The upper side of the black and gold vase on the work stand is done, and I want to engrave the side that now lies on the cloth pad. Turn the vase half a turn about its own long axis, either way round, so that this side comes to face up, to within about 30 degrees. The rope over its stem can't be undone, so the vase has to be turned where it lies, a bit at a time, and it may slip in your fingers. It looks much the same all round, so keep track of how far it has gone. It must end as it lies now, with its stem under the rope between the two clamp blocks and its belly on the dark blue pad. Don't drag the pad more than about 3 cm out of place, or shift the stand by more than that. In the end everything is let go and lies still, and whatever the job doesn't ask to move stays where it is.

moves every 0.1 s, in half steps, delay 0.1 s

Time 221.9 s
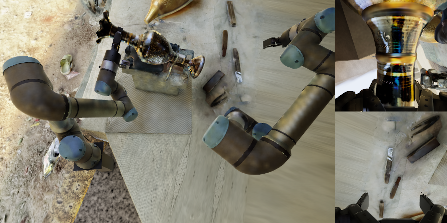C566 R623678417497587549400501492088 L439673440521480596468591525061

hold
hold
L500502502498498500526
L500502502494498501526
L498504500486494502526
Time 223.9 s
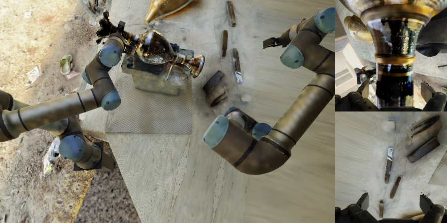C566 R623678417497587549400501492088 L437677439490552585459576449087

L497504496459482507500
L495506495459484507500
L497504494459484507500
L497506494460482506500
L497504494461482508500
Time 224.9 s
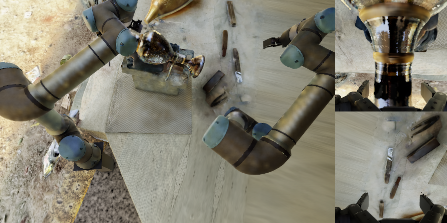C566 R623678417497587549400501492088 L435679436465588532473523406087

L500502498486494502500
L500500500494496501500
hold
hold
hold
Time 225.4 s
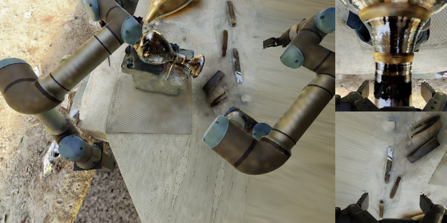C566 R623678417497587549400501492088 L435679435463590522477514404087

hold
L500502502500500500460
L500502502500500500460
L500500502500500500460
L500500500500500500460
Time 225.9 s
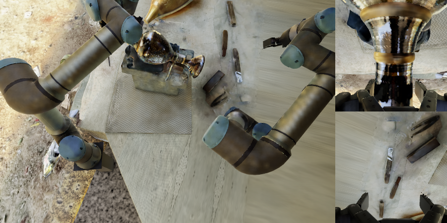C566 R623678417497587549400501492088 L435679436463590522477514404064

L500500500500500500460
L500500500500500500460
L500500500500500500460
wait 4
L500500502508504499490
L501500504516508497490
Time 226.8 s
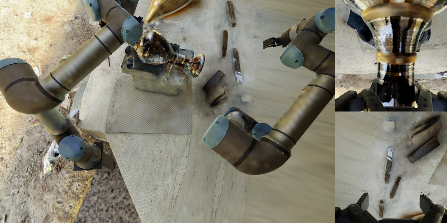C566 R623678417497587549400501492088 L435679436463590522477514404058

L503498508530512495490
L504496510538516494490
L504494510543518491490
L504494510541518491490
L503492508541516491490
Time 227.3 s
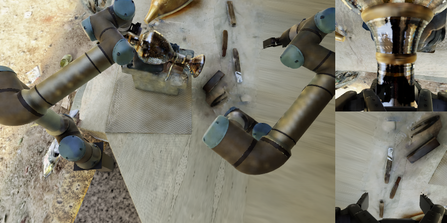C566 R623678417497587549400501492088 L436679438471583548468539413058

L503492508541516493490
L503492506543518491490
L503492506541518491490
L503492506541518491490
L503490506541516493490
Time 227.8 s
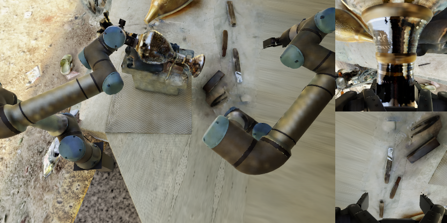C566 R623678417497587549400501492088 L437678439484564575462566436058

L503490504541516493490
L503490504541516491490
L502490502537516492490
L502492502535514492490
L502492502534512495490
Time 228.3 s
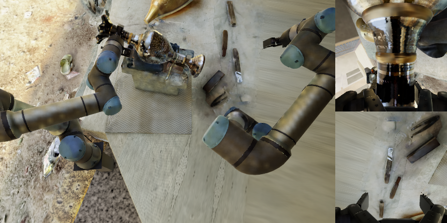C566 R623678417497587549400501492088 L437676440498538593460584464058

L502492502534512495490
L502492502532512495490
L502492502530512495490
L504494501531514493490
L504492499533514493490
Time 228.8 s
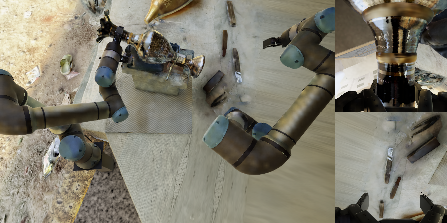C566 R623678417497587549400501492088 L438675441508513599462592491058

L504492499537516492490
L504492499540516494490
L502494500534514495490
L502494498528510496490
L502496500514504498490
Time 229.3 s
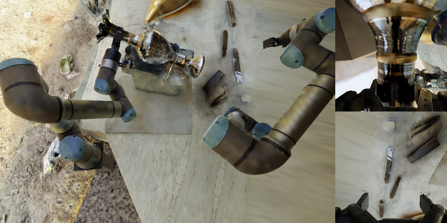C566 R623678417497587549400501492088 L439673440520485597468592521058

L500498500506502499490
hold
hold
hold
hold
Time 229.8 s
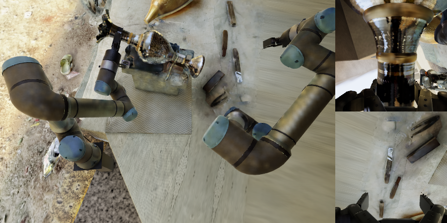C566 R623678417497587549400501492088 L439673440521481596468591525058

L500500500500500500529
L500500500500500500529
L499500494500500500529
L498502488500500500524
L495504479500500500510
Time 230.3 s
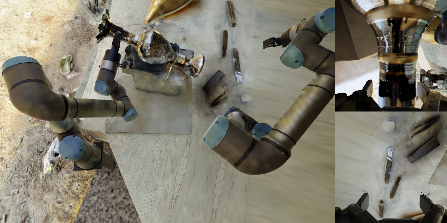C566 R623678417497587549400501492088 L439673440521481596468592525082

L494506473
L495504481
L497504480
L496504476
L495506466
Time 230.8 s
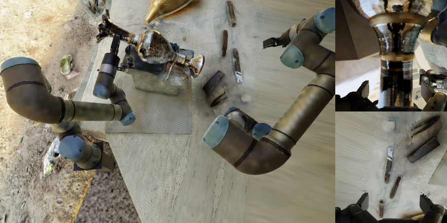C566 R623678417497587549400501492088 L438674435521481596469592525087

L493506467
L493502469
L495498468
L495494470
L498494472
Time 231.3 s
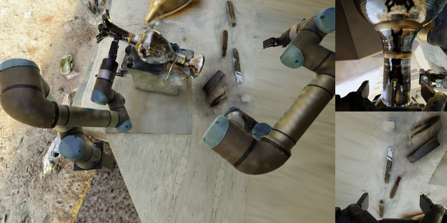C566 R623678417497587549400501492088 L436674428521481596469592525087

L497494478
L497474456
L495452432
L499458443
L500484476
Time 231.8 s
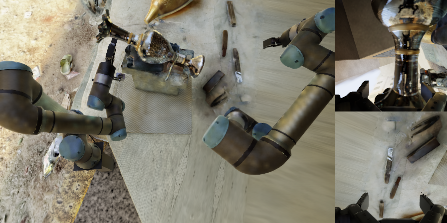C566 R623678417497587549400501492088 L435669418521481596469592525087

hold
hold
hold
hold
hold
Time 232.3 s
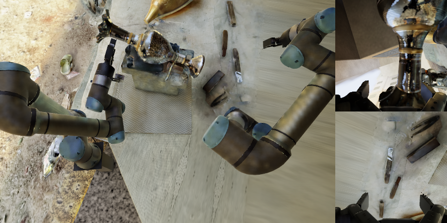C566 R623678417497587549400501492088 L435668416521481596469592525087

hold
hold
hold
hold
hold
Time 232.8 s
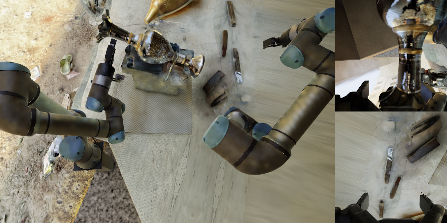C566 R623678417497587549400501492088 L435668416521481596468591525087

hold
hold
hold
hold
hold
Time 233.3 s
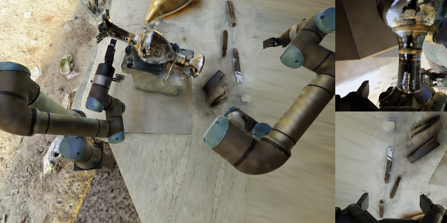C566 R623678417497587549400501492088 L435668416521481596468591525087

done
